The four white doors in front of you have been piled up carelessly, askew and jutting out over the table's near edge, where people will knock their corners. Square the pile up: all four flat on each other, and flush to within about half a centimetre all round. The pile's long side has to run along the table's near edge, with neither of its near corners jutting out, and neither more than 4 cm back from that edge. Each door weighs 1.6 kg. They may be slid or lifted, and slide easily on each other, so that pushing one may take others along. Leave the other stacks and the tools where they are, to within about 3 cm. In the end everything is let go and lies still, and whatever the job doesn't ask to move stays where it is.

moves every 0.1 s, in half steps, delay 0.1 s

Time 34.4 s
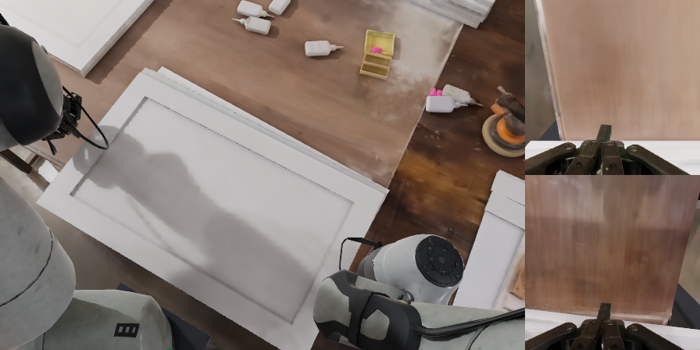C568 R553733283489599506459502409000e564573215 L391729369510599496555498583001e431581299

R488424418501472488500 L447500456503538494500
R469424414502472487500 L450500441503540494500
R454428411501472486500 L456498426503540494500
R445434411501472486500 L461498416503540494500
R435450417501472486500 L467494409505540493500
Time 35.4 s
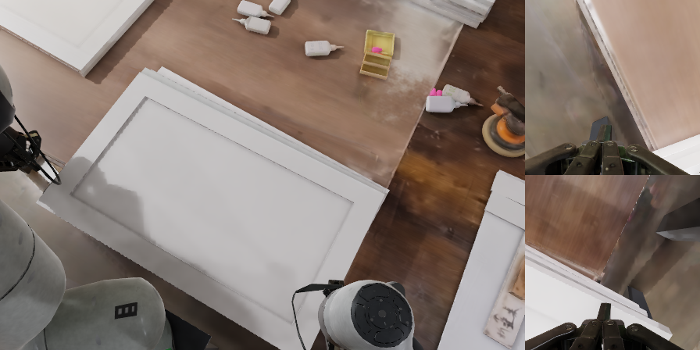C568 R534718263498600504495504400000e559568183 L371732348513599496581492558001e421580294

R432490450501476486500 L478474414510538497500
R445488462501482488500 L487476425508530498500
R439486463501480488500 L489476424508532498500
R435486465500478487500 L490476423508534498500
R424486461500476487500 L487476416510538497500
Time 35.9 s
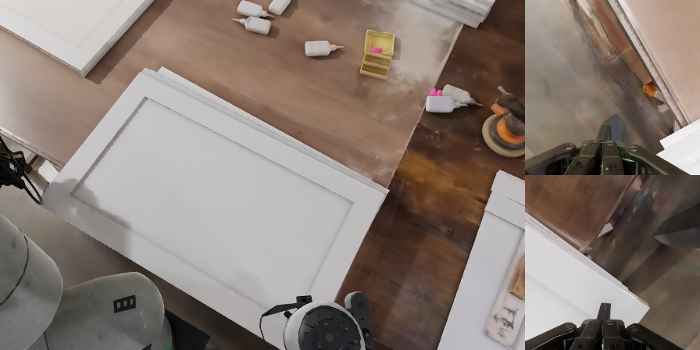C568 R521718256502600503511503401000e557568181 L364732337515599497590488543001e419578289

R440488469501482488500 L494478430508530498500
R436492466499482489500 L505476429510532497500
R433498464498478488500 L517476431510536497500
R425500463495476487500 L526478431511540499500
R420514461494470485500 L550478428512544498500
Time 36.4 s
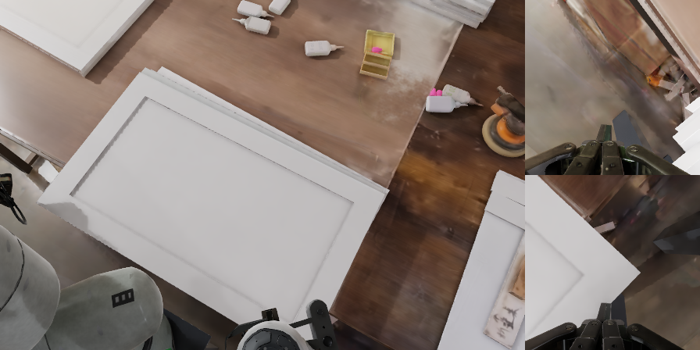C568 R510716251507600504525502403000e555569180 L361732327516599497594486529001e417577285

R423526462491468484500 L575478428514548497500
R444528471493476488500 L573476442512540498500
R464550481492474489500 L587476451513542500500
R484562495493472490500 L589476459513544500500
R494558501493478492500 L579478469512540501500
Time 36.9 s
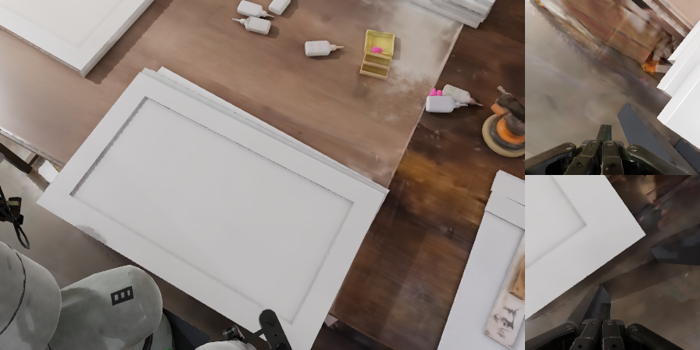C568 R498720245513599504545498411000e552569190 L369733317517598498598483509001e419574279

R495562503492476498500 L573488479512542501500
R496558505492474498500 L561496487512544501500
R499548507495476498500 L553500492512540501500
R503542510495474498500 L544506497512542501500
R504536512497474499500 L538506502512542501500
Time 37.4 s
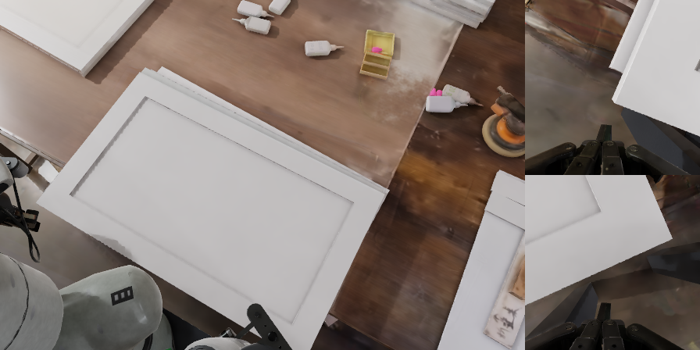C568 R498730245515599501560492420000e550572206 L378734314517599498598483487001e422572275

R504528512497474499500 L530506502512538501500
R506526511497470499500 L526510502509538500500
R507524512496466497500 L522512499509540500500
R507520512497468499500 L520514498507538501500
R507520512497468499500 L519516497507540501500
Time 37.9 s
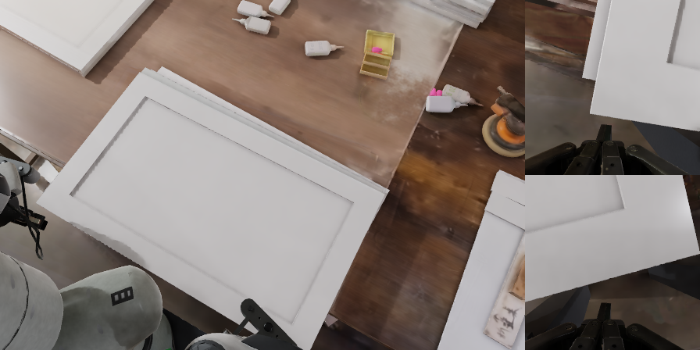C568 R498734246515599501572490432000e550574214 L381735316517599500593484467001e422572276

R507522512497466499500 L517518498507542501500
R507520510497468499500 L516516496507538501500
R507516508499478498500 L513510495504528500500
R506512506499488498500 L511506494504518500500
R506508506501492497500 L508502493504512498500
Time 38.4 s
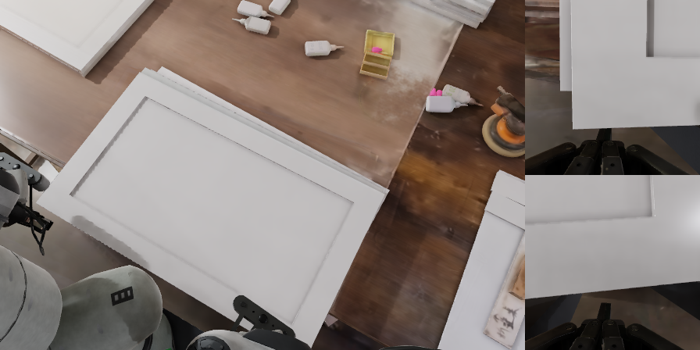C568 R499736247514599501582488445000e550576217 L383738316516599500586486451001e421573279

R507506508502494499500 L506500494504510498500
R508506507 L506498494502508499500
R507506505 L506498494502506499500
R505504502 L507498496
L507498496
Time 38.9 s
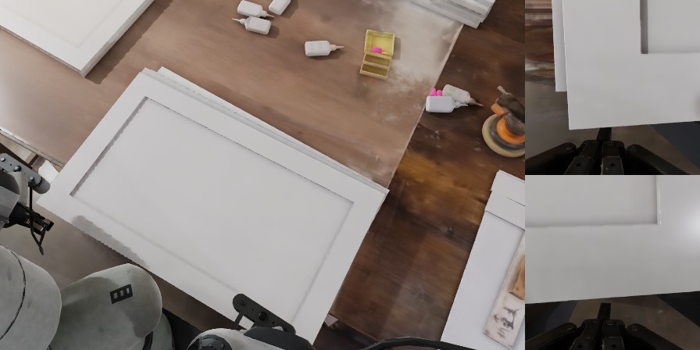C568 R500737248515599502584488447000e550576218 L383738316517599500584486447001e421574279

L505498497
L505498497
L504496498
hold
L500496500
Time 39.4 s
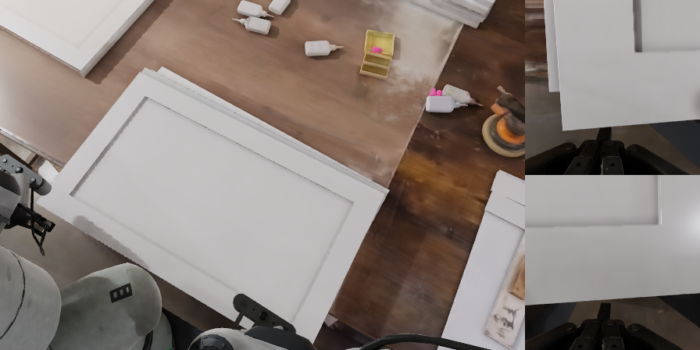C568 R500737248515599501584488448000e551576219 L384738316517598500583485446001e421574279

L499496503
L499496503
L501496502
L501496502
L501496502
L501496502
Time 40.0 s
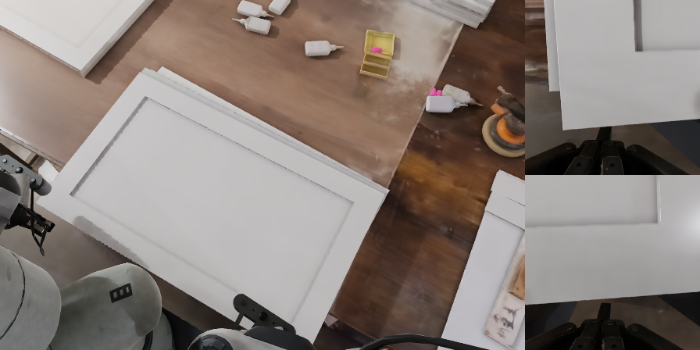C568 R499737248515599502584488447000e550576219 L383738315517599500583486446001e421574279

L501496502
L501496502
hold
hold
hold
hold
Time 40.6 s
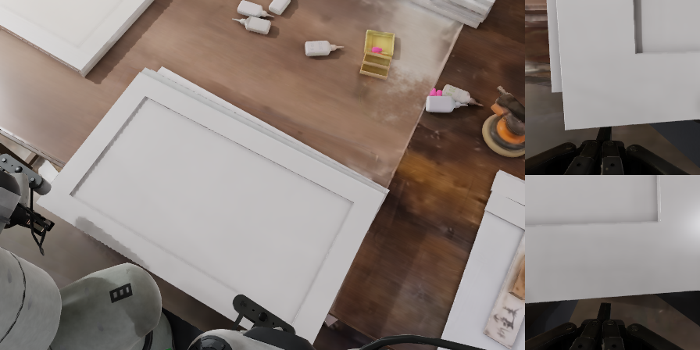C568 R499737248515599502584488447000e550576219 L383738316517599501583486446001e421573279

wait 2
R509498513504500498500 L508498511
R517496527 L515496524498500501500
R525494539504500495500 L526496540
R527494547 L535496556
R525492550 L537498560
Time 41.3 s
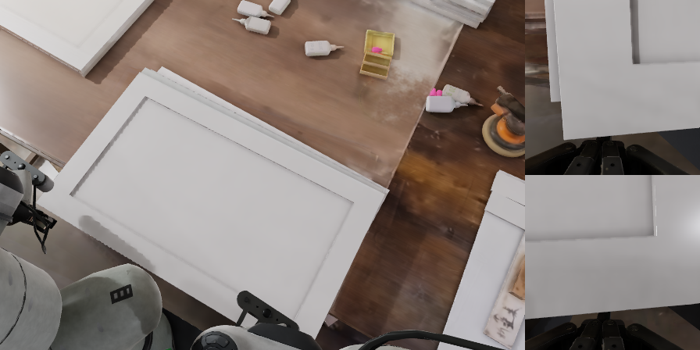C568 R502738250515599502583488446000e551576219 L385737318517599501583486446001e422573279

R525492550 L535498561
R527492549 L529500557
R530492555 L526500552
R529494553 L523502551
R527494549 L523504556
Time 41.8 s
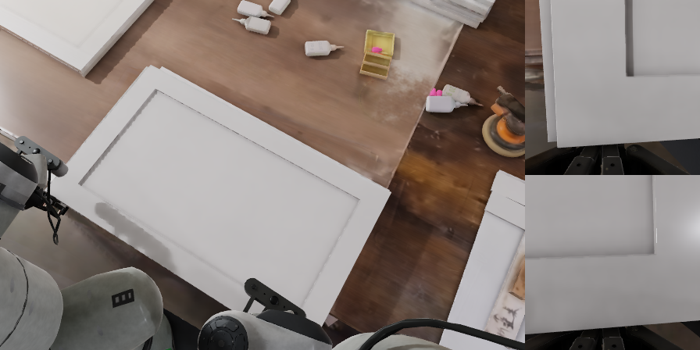C568 R505738256516599504583489445000e552577220 L390737325516599501583487446001e424573280

R522494545 L525504559
R521496543 L526506561
R521496543 L527506563
R521496543 L526508565
R526496547 L526508561
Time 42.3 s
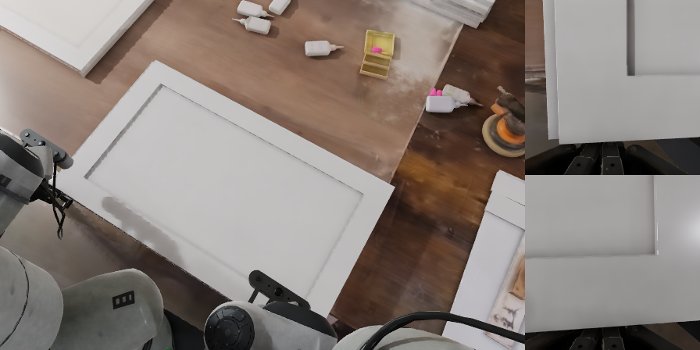C568 R507737260516599504583489445000e553577221 L393736329516599501583487446001e425573281

R529498550 L526510556495498498500
R534498554499494498500 L528512551
R539498559499494498500 L528514548495496498500
R544500565499492498500 L529514546
R549500569499494498500 L530516547
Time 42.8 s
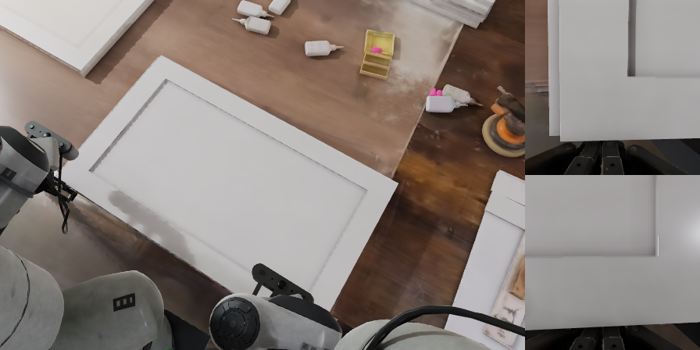C568 R508737263516599504584489447000e554577221 L395735333515599502584488448001e426573281

R553500573499494498500 L530516547496496497500
R553500576499494498500 L530516547
R546500568 L526516543
R542500566 L524516540
R539498563 L521516539496496497500
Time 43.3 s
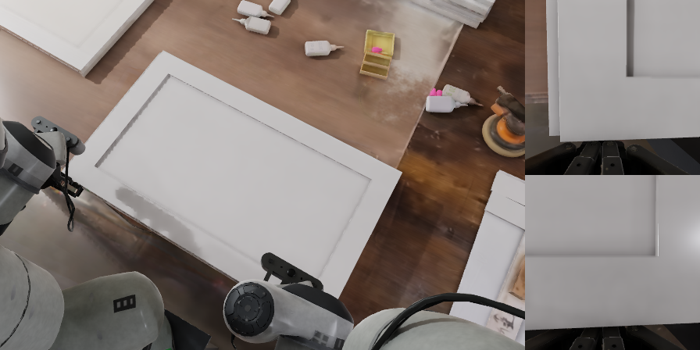C568 R513737267516599504585489449000e555577222 L398735336515599501585487449001e427573282

R538498561499496498500 L521518539497494499500
R538498561 L519518540497494499500
R534498559 L517518536
R531498554 L515518535
R525498546 L513518532
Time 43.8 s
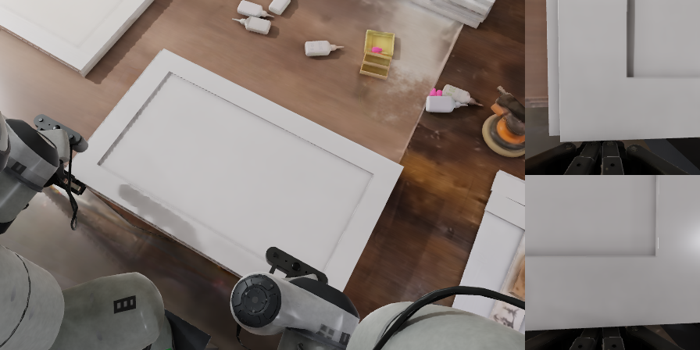C568 R515737270516599504586489450000e556577223 L399735337516599502586487450001e427573282

R520498537 L509518529
R518498533 L508518527
R518498533 L508518527
R518498533 L508518527
R518498533 L508518527
R518498533 L508518527
R518498533 L508518527
R517498532 L507516526
R516498530 L507512521
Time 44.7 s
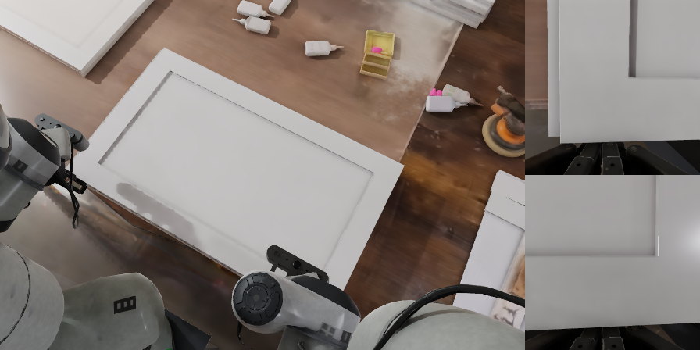C568 R515737270516599504586489450000e556577223 L400736337516599501586487451001e427574283

R515500528 L505510518
R500500500500500500500 L500500500
R500500500 L500500500
hold
hold
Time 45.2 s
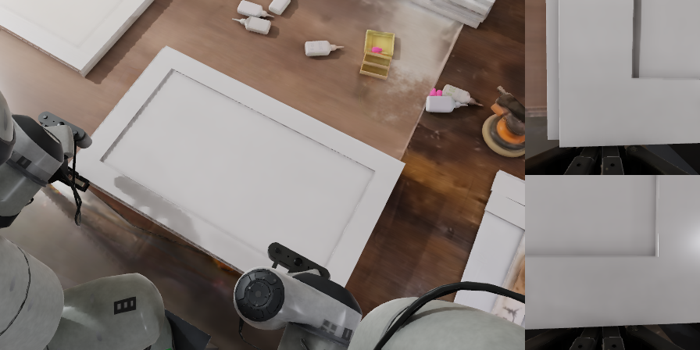C568 R516737272516599505586489450000e557577223 L400737339516599501586486451001e427575286

R508500507 L501500506502504499500
R515500515500504500500 L505500513502506499500
R521500525 L508500519502506499500
R525500534 L511500524502506499500
R532502542 L515500528
R536502549500498500500 L518500529502502499500
R540502553 L521500530
R539502556 L522498529500498500500
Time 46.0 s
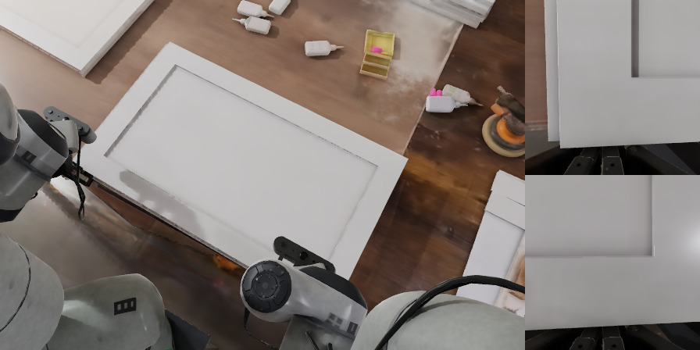C568 R519737276515599505586489449000e558578224 L403737343516599501585487449001e427575287

R540500558500496500500 L520498528
R538500557 L519498526500496500500
R530500547 L512498518
R521500539 L507498512
R501492502 L493490488
